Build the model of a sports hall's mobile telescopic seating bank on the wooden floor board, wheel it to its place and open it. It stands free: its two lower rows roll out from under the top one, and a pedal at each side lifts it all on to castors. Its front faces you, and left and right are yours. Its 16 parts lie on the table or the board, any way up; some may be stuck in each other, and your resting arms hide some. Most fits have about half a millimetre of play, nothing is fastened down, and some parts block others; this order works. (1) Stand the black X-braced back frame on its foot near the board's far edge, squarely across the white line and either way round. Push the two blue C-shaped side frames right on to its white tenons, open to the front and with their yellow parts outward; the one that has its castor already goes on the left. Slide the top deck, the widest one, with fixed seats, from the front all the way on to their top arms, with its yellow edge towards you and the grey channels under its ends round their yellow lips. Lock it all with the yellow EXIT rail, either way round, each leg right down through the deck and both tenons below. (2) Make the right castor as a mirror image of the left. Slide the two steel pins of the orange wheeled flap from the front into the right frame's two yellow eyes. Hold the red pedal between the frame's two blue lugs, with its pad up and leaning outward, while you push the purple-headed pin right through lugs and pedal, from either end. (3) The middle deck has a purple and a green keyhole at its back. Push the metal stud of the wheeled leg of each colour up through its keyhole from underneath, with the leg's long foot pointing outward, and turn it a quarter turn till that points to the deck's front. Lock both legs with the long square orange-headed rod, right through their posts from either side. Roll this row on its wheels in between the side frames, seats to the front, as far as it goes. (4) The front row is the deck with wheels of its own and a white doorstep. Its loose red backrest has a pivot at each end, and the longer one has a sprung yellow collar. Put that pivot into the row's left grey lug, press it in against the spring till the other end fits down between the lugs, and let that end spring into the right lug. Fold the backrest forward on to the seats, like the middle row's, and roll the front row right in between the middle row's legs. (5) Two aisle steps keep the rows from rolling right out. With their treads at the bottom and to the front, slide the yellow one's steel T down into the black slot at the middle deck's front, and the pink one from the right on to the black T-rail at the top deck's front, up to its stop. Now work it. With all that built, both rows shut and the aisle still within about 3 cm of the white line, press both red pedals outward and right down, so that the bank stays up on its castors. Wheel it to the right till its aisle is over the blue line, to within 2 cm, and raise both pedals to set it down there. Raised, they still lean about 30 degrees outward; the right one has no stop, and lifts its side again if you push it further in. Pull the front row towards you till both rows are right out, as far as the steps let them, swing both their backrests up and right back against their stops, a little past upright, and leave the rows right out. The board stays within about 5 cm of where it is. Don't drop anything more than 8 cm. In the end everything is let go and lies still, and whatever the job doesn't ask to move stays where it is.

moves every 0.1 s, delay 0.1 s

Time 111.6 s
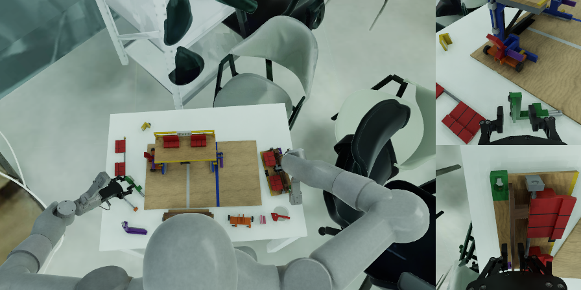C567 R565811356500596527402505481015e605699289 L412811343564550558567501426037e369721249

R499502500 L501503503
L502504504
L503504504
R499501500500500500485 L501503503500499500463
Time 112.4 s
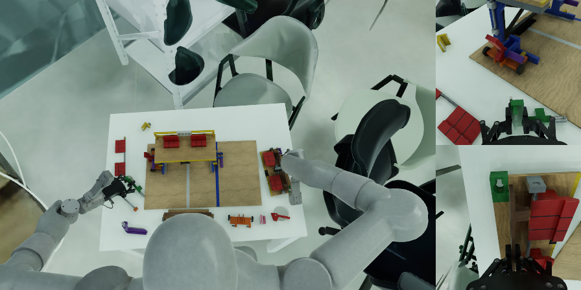C567 R564812356500596527402505481004e605699290 L413812344564550559567501426014e370723251

L498501500500500500487
hold
hold
hold
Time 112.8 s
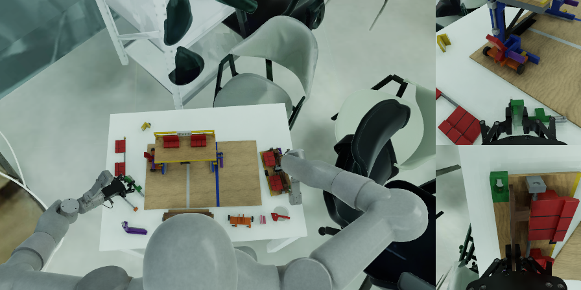C567 R564812356500596527402505481004e605699290 L413812344564550559567501426013e370723250

hold
R497487500500501500497 L502488499499498499490
R495475500500502501497 L504474499499497497490
R483469504501507503497 L508471502500495492490
R475470506501512503497 L512477503500493489490
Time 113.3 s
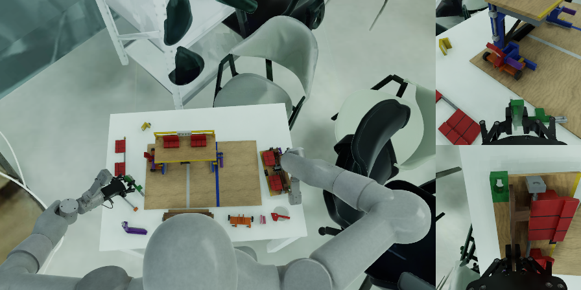C567 R563807355501597526401505485004e606698289 L415806344564548560570497428013e369720248

R472475505501511503497 L513484500500493490490
R471476505501510503497 L512484500500493490490
R470475504501511503497 L513482500500493489490
R471476505501510503497 L513484500500494490490
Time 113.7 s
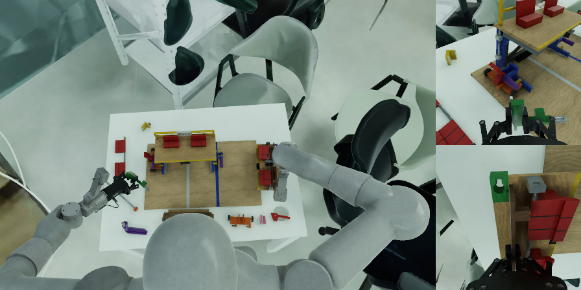C567 R553798356502597525400501503004e604696291 L420799345564538567575485436013e368719246

R471476504501510503497 L513484500499493489490
R470475504501512503497 L514483500499492488490
R471477504502510503497e491498510 L513484499500494490490
R472477504501510503497 L513485499500494490490
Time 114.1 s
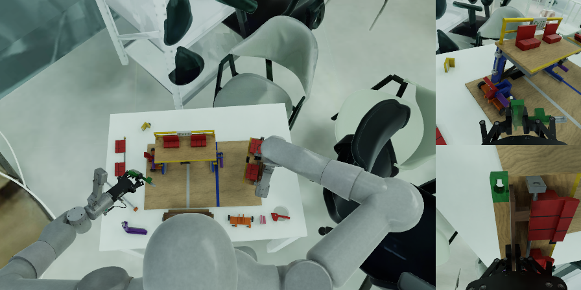C567 R541788357502597526402496522004e599693296 L426792345562527573578471444013e368718244

R470477501500512503497 L513483501499492489490
R472477503501510503497 L513485500499493489490
R471476504501510503497 L513485500500494489490
R471475503501512503497e481482514 L514485500500493489490
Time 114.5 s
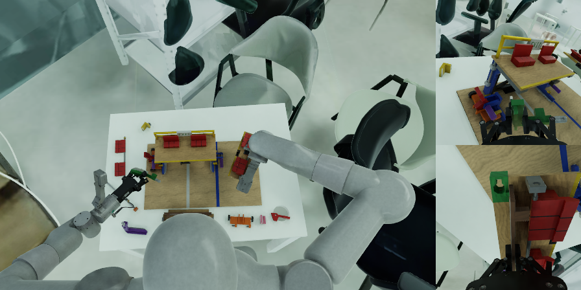C567 R532781357503597525407493536004e595692300 L430787345558519579578460452013e368719243

R471476504501510503497e480479513 L515486500499493490490
R473475506502510502497 L515488500499493489490
R472475504501512502497 L515487500500493488490
R472476503501510503497 L515489499500494489490
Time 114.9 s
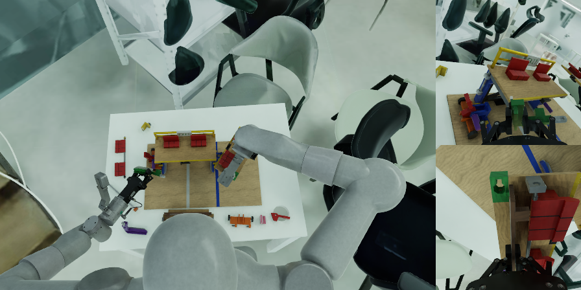C567 R521772357503597524415490552004e587686305 L436782346552511585576448460013e368721243

R472476503501510503497e477476508 L514491500499494489490e505514497
R471475503501512503497e473472508 L515491500499493488490e506517498
R474473507503510501497 L514492499499493489490
R473475505502510502497 L515494499499493489490
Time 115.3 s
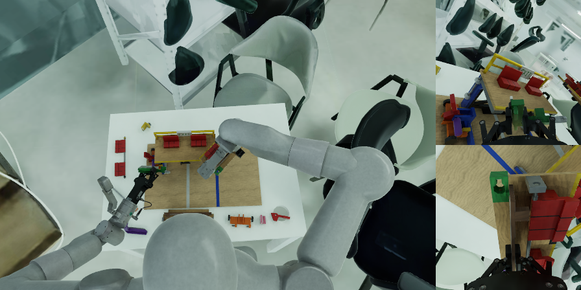C567 R510763358504597524427486567004e577679308 L442778346543503590569435469013e371727243

R471476502501512503497 L515495501500493488490
R472477502501510503497e474477502 L515496500500494489490
R472477502501510503497e471474500 L514497500499493489490
R473472506502512502497 L514497500499493488490
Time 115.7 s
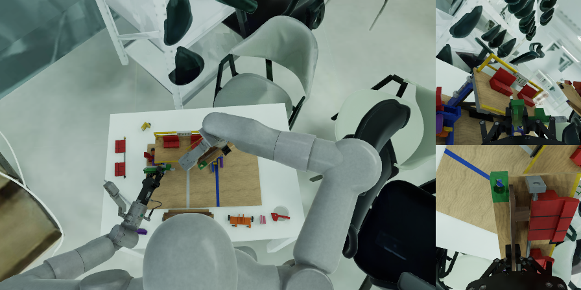C567 R499755358504597523440484579004e568673310 L447776346534497594562425476013e374735244

R473475504501511503497 L514497500499494488490
R484486502501505502497 L516498500499492487490
R494495501e490484495 L519498500500490485490e526536492
R499498500e491482493 L521500500499490483490e532540488
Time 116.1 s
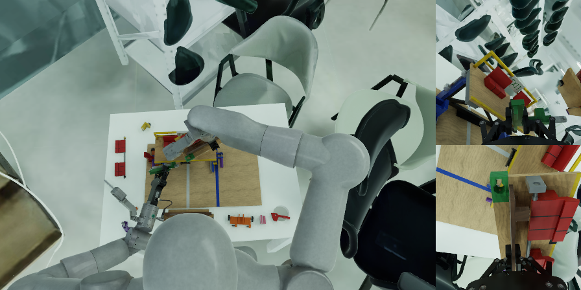C567 R492750358503597522449483584004e561669310 L453775346522491597549415481013e382745245

R501494503 L518502500498489483490
R499496501 L517501500499490484490
R499498500 L516500500499492487490e535528484
R499498500e494489495 L512500500499493490490e532524480
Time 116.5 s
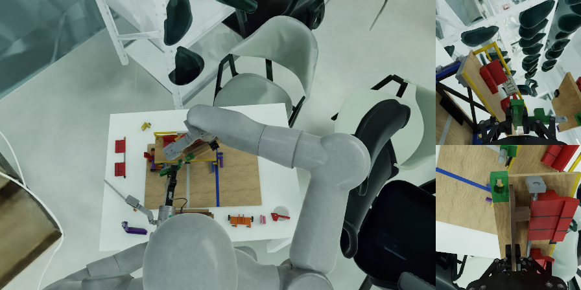C567 R493749359504597524448482584004e559665308 L461775347507489599531406487013e394757241

R499498500e493487494 L507500499498494492490
R500496502 L506497500499496494490
R499497501 L506495501500497495490e518510486
R499498500 L505495500500497495490e521511482
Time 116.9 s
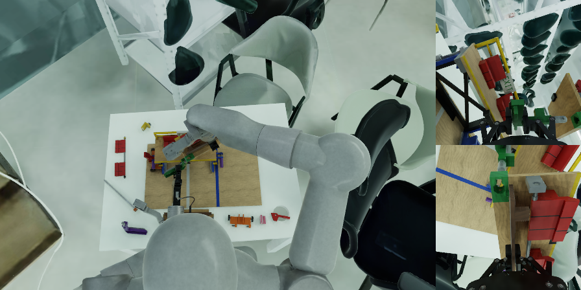C567 R493749359504597524448482584004e558662307 L464774347500489599523403489013e403763237

R499498500 L503498499499497495490
R499498500e494491495 L504497500500498496490
R499498500e494491495 L502497501e512504491
R500496502 Le508503491
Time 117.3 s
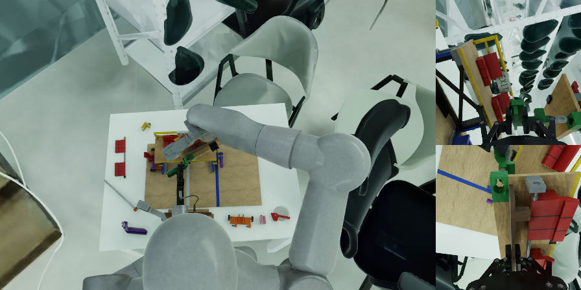C567 R492749358504597523448482584004e557661306 L466773347497489599519402490013e408766233

R500498501 L498502500
hold
hold
hold
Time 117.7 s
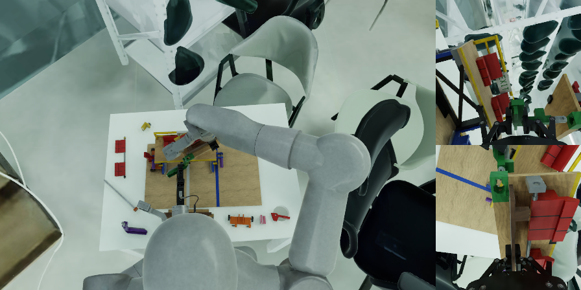C567 R492749359504597524448482584004e557660306 L465773347496490599518402491013e410766231

hold
L502497500
L503495499
L503496499e506502493
L501498500e506502493
hold
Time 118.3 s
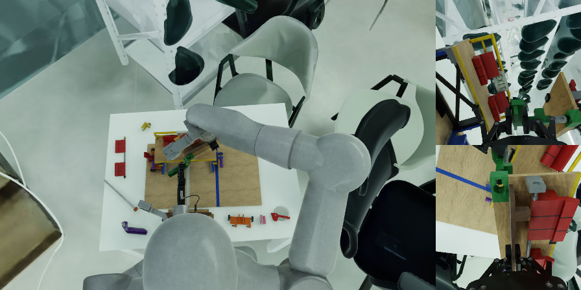C567 R492749359504597524448482584004e557660306 L466772346496489599519402490013e411767230

hold
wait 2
L501497500
L501494499
L502492499
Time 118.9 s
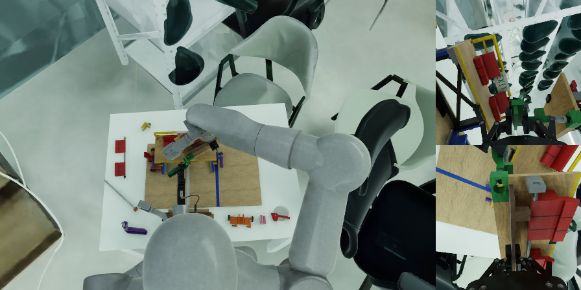C567 R492749359504597524448482584004e557660306 L466772346496490599518402491013e412767229

L501492499e509502488
L501492499e511502485
L501494498
L501493499
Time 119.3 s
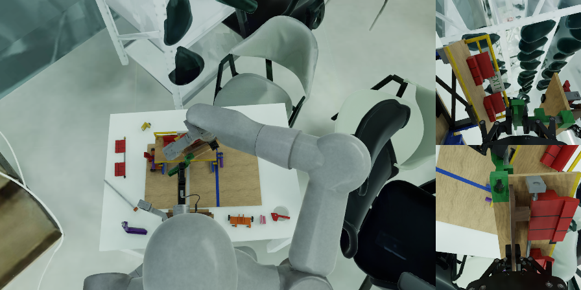C567 R493749359504597524448482584004e557660306 L467769346496490599518402491013e414767226

L501491500
L502489499e507501492
L503487499e509501490
L502493499
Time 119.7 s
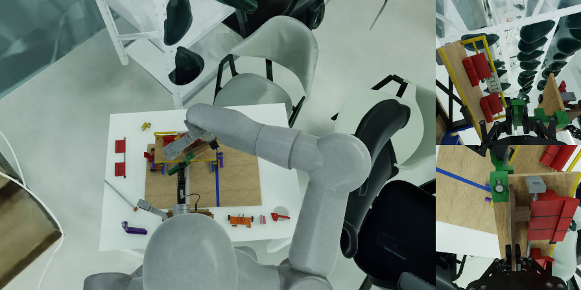C567 R492748359504597524448481584004e557660306 L467767346496490599519402491013e415767225

L501495500
L501496500
L501496500
L501496500
L501497500
L501497500
L501497500
L501497500
L501497500
L501497500
L501498500
L501498500
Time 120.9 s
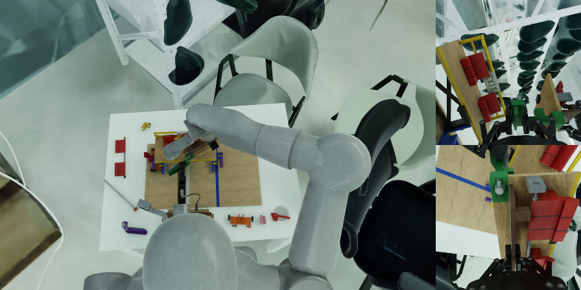C567 R493749359504597524448481584004e557660306 L467766346496490599518402491013e415767224

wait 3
L500499502499508502490
L501499503498516502490
L499498503498520503490
L499498503498520503490
L500498503497519503490
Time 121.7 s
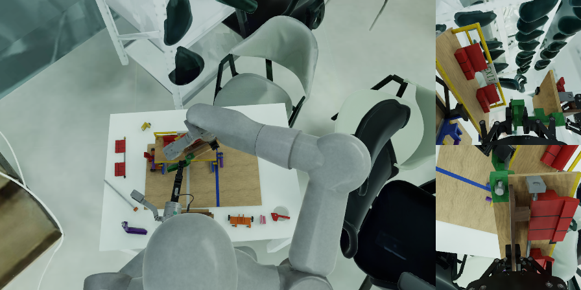C567 R493749359504597524449482584004e557660306 L468766347522494597518402490013e402761225

L500498503497519503490
L500498503497519503490
L500498503497519503490
L500498503497519503490
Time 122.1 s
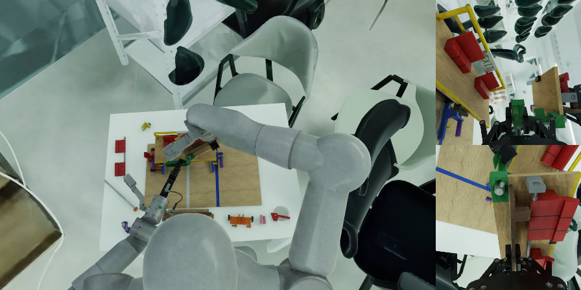C567 R493749359504597524448482584004e557660306 L468766348544500590518402491013e390753229

L501498503498520503490
L501498503498520503490e487487516
L501498504497519503490e491490517
L501498504497519502490
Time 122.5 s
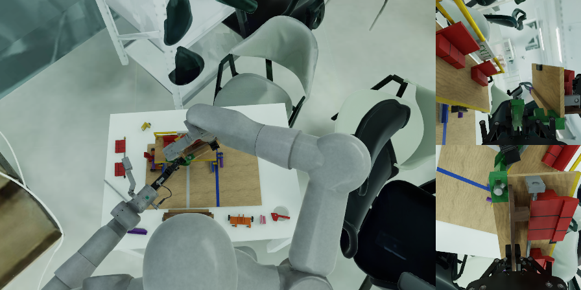C567 R493749358504597523448482584004e557660306 L469766349570507571519402491013e382746237

R499499501 L501498504497519502490
R499499501 L502498503497519502490
R499499502 L502498503497519502490
R500499503 L503498504497518502490
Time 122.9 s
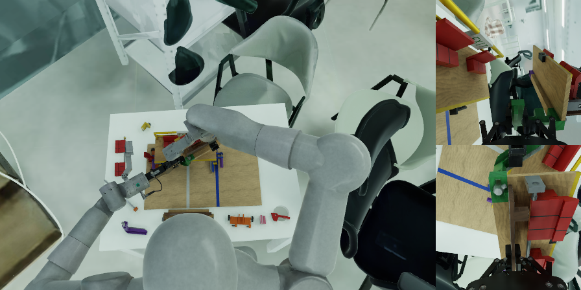C567 R493749358504597523448482584004e557660306 L469766350585512551519402490013e381744246

R500499503 L503498504497518501490
R500498503 L504498504496519501490
R500498503 L504498504496519502490
R501498503 L504498504497519502490
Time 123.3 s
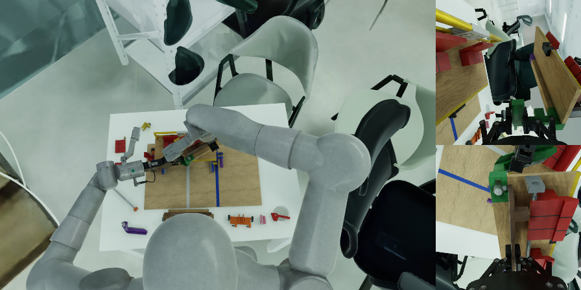C567 R492749358504597523448482584004e557660306 L471766350596517522519402490013e385743261

R501498504 L504498504496518501490
R501498504 L503498504497510500490e505482530
R501498504 L501497504
R500499502 L500498501
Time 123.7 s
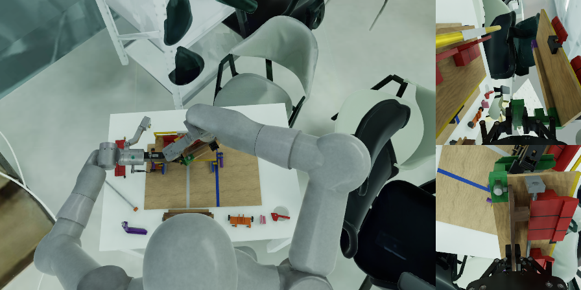C567 R492749358504597523448482584004e557660306 L472766351598519505519402490013e388739273

R500499502 L500498501
R500499502 L500498501
R500499502 L500498501
R500499502 L500498501
R500499502 L500498501
R500499502 L500498501500500499518
R500499502 L500498501500500499518
R501499502 L500498501500500500515
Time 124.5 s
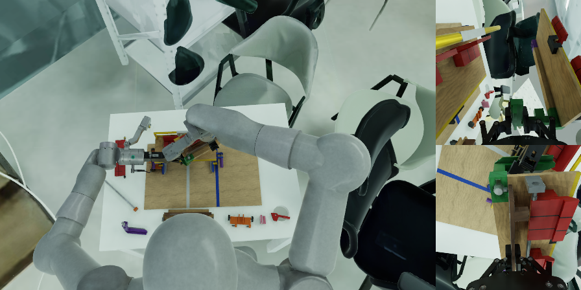C567 R492749358503597523448482583004e557660306 L472765351598518505518402490027e388738274

hold
hold
L498501501
L498501501
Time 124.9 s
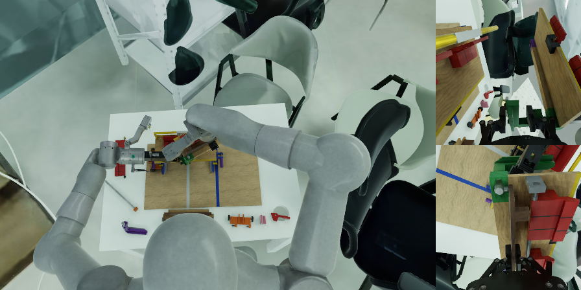C567 R492749359503597524448482583004e557660306 L472765351598518505519402490030e388738274

L484499500
L471496499
L467497490500498500495
L470500480500499501495
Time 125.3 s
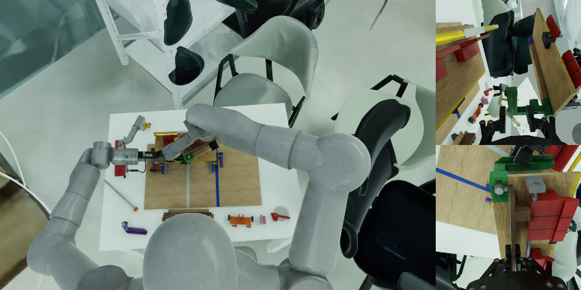C567 R492749359504597524448482584004e557660306 L464764349598518505519402490029e383734271

L473502474e476481478
L474502475503497503500e473475473
L473504474505495506500
L474505474505495507500
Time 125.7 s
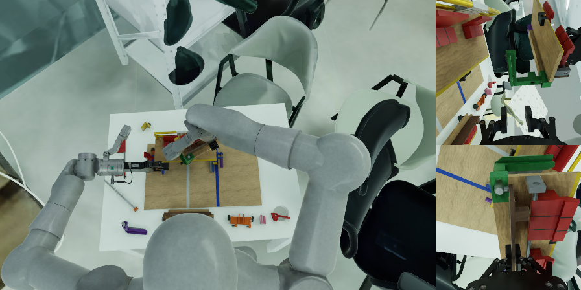C567 R492749359504597524448482584004e557660306 L453764339597522510523404487025e374726260

L475506476507494509500
L475506477509492512500
L474507477510491513500
L474507476510490512500
